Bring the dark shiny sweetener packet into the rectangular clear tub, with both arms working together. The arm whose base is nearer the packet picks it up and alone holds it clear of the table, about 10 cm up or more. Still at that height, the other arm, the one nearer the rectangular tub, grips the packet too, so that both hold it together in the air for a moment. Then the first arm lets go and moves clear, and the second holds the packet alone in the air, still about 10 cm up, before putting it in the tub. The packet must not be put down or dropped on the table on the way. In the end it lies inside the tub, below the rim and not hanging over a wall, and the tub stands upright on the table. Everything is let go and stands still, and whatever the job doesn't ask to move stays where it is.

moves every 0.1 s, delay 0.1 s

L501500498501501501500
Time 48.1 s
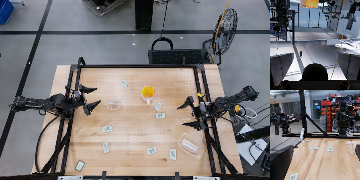C565 R556708312403495478478503597080 L447710344594496535465510593080

L503502493503504504500
L506504486506508509500
L509507478510512513500
L511509470513516515500
L511511465515520517500
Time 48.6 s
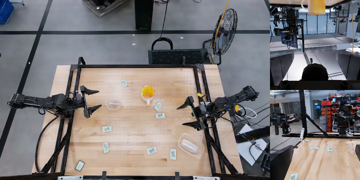C565 R556708312403496478478503597080 L450713336597508521480493598080

L510515458517524519500
L508518453519527521500
L504521448520530521500
L500523446520533521500
L494525443519537520500
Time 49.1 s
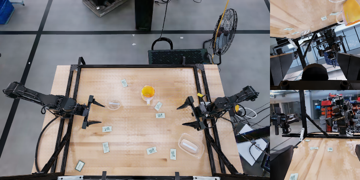C565 R556708312403496478478503597080 L453722312589543482535464587080

L489526443518538519500
L483528443517539518500
L478527445515540518500
L473527450513539517500
L470526454510538516500
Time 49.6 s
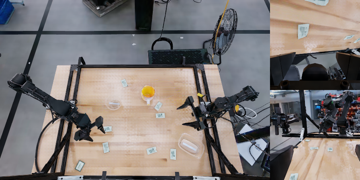C565 R556708312403496478478503597080 L444737284543576452590468531080

L468526458508536515500
L467522463505533514500
L468520468504530513500
L470518474503526512500
L475515479502521510500
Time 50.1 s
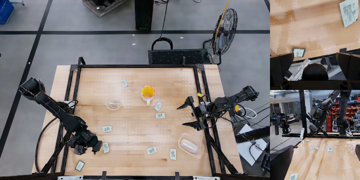C565 R556708312403496478478503597080 L430747268499586448597489480080

L479512485501516509500
L485509489500512506500
L491505493500507504500
L496502497500503501500
hold
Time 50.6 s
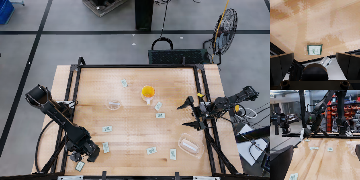C565 R556708312403496478478503597080 L421751262477585452591501458080

hold
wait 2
R497499499 L499501497500500500490
R494499498 L497503494500500500490
R490498497500501500500 L496506491500500500484
R488498496 L495507491500500500489
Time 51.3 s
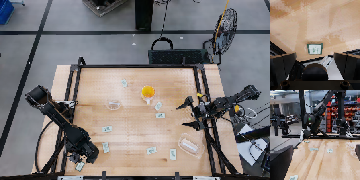C565 R553708312403495478478503597080 L420752260478585452591500458067

R487499495500501500500 L495508492500500500493
R487499496501502499500 L496509493
R487499496 L497511494
R486500496 L498510494
R486500495 L496511495
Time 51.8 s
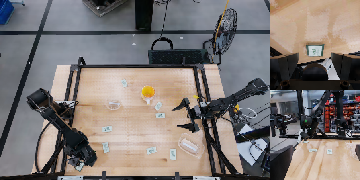C565 R547707309402496480480503598080 L419757256478585452591500458060

R487499495500501500500 L496511495
R487500495 L498510495
R487500495500501500500 L498509496
R487501496 L499506497
R487501495500502500500 L499504498
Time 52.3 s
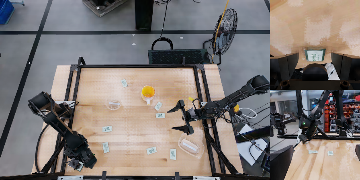C565 R541708307402497481481503598080 L418761254478585452591500458060

R486501495 L499503499500500500490
R486501495 L500502500500500500490
R487501495501501499500 L500502501500500501481
R487501494 L500501500500500500481
R487502495500501500500 L499502501501500500481
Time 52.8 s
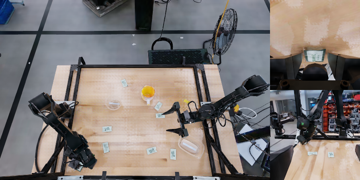C565 R534709304401499483483502599080 L418762254478584451591500458038

R487502495500502500500 L499502501501500500481
R487502495 L500498503501500500481
R487501495 L501495505501500501490
R487502496500502499500 L502491505500500500490
R487501495 L503489505499500498490
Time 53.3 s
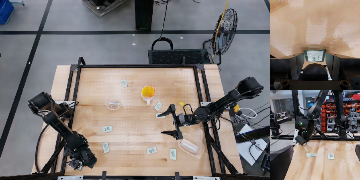C565 R527709302401499486486502599080 L418760255477585453591501459037

R486502495501502500500 L504488505498500497490
R486502496 L505488506498500497490
R487501495500502499500 L505488505498499497490
R487501495500503499500 L505488505498499497490
R487502495501503499500 L505488505498500496490
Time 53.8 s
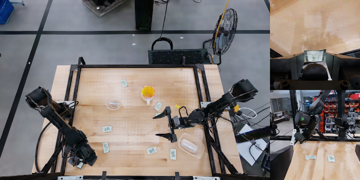C565 R521710299401499489489501599080 L420755257482584450591495459037

R486501496501503499500 L505488505498500496490
R487497496501503499500 L505489505498500497490
R488497498501504499500 L505490505499499498490
R492498499 L503493503
R492497500500502499500 L503492503499500498490
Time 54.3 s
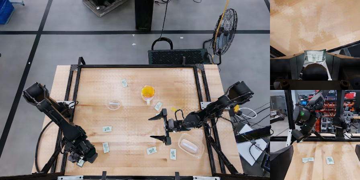C565 R515709298400501495495500600080 L423749260487584447591489460037

R491494499500502499500 L506490503498500497490
R490491500501503499500 L507488504498500496490
R490491500501503500500 L506488504499500497490
R490491500 L506488504498500497490
R490490501500502499500 L507488503498499497490
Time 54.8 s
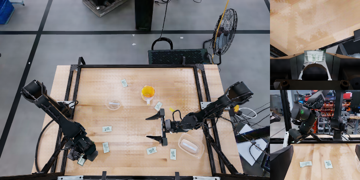C565 R511705297400501498498500600080 L425744261491583445591484461037

R491492501 L507490503499500497490
R492492500501502499500 L506491503499500498490
R496495500 L504494502
R498499500 L502497500
hold
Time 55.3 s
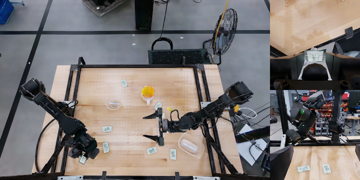C565 R507702297400502501501499600080 L428740263494582443590480462037

hold
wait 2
L502500500499500499490
L508499499498499497490
L518497497496498494490
L528495496494497491490
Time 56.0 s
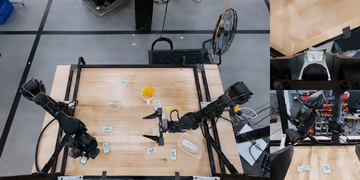C565 R507702297400503501501499600080 L431740262498581441590476463037

L537493496492496487490
L543490497491496484490
L549487501491495482490
L554484505491494480490
L556481509491493479490
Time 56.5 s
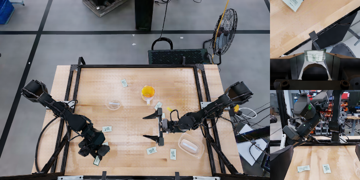C565 R507702297400503501501499600080 L454735262524568431582447476037

L557478514492492477490
L556475520493492475490
L554473525494491474490
L551471530496491474490
L545470533497491475490
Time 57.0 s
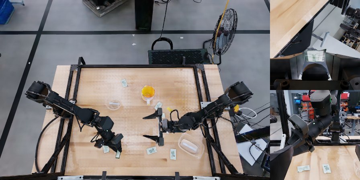C565 R507702297400503501501499600080 L479723271555545429557418493037

L539470535498491476490
L533470536499491477490
L527472535500491478490
L522475533501492481490
L516479529502493484490
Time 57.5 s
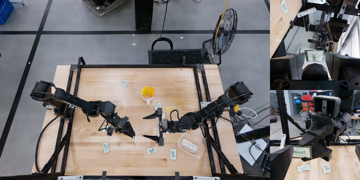C565 R507702297400503501501499600080 L498708289579514440517402501037

L511483524502494487490
L507487518501495490490
L504492510501497494490
L502498504
hold
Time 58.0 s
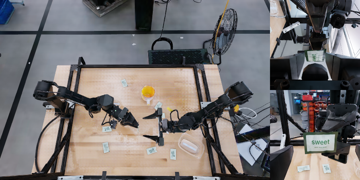C565 R507702297400503501501499600080 L502702297584503445503400499037

hold
hold
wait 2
R497501500
R494501499
R493502498
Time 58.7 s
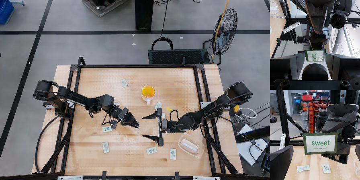C565 R506702297400503501501499600080 L502702297584503445503400499037

R495501498
R495501499
R495501499
R495501499
R496501499
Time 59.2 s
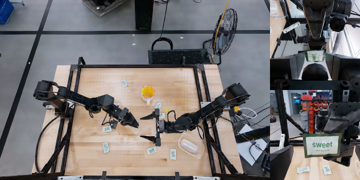C565 R503703297400503501501499600080 L502702297584503445503400499037

R495501500
R495501500
R495500500
R495500499
R495500499
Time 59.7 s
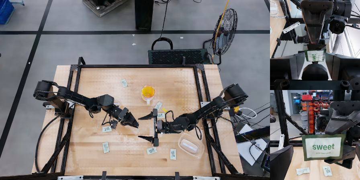C565 R501703297400503501501499600080 L502702297584503445503400499037

R495501500
R497500500
R497500500500500500490
R497499499499500501490
R498499499499500501481
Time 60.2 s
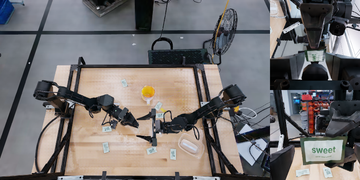C565 R499704297400503501501499600071 L502702297584503445503400499037

R499500500500500500481
R500500500500500500481
R500500500500500500481
R500500499500500500481
R500500500500500500481
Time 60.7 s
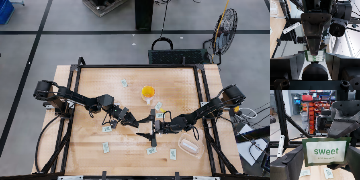C565 R499704296400502501501499600050 L502702297584503446503400499037

R500499500500500500490
R500500500500500500490
R500500500500500500490
hold
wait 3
L499499500500500500540
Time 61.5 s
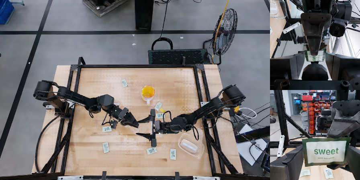C565 R499704296400502501501499600050 L502702297584503446503400499037

L498499500500500500540
L497500500500500500534
L495501500500500500514
L492501500
L490500500
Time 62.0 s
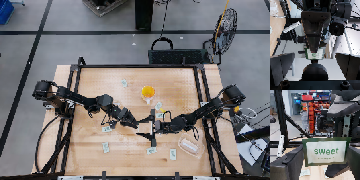C565 R499704296400502501501499600050 L500702297584503446503400499079

L489498500
L488498500
R502500500502500497490 L488495501
R503500500504500494490 L489495501
R502500500503500495490 L493496500
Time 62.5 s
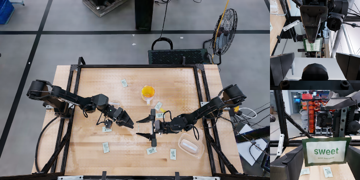C565 R499704297400505501501498600050 L495701297584503445503400499079

R504498500505499491490 L493495500
R507495499509499487490 L491493500
R509493498510498484490 L490492501
R508495498510498484490 L490492500
R508493498510497484490 L490491500
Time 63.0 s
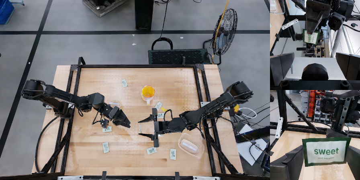C565 R503702296404527501497484599050 L491697297584503446503400499079

R509495499510497484490 L490491500
R508495499509496486490 L491492500
R506495499507497488490 L492494500
R503497500504498493490 L495497500
R501499500
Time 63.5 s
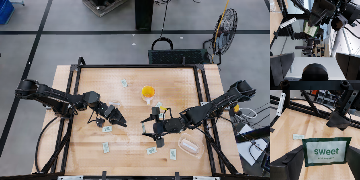C565 R506699295412547501486472595050 L487693297584503446503400499079

hold
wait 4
R502504497500499498490
R509513491502496494490
R520525482504491489490
R532537476506487483490
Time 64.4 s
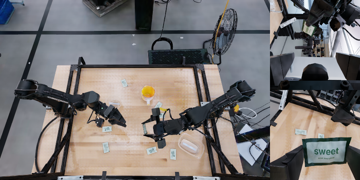C565 R510704292416554498479471593050 L487693297584503446503400499079

R543544473507484478490
R554549473508482475490
R564550477509481472490
R571547482510480471490
R575541490511481471490
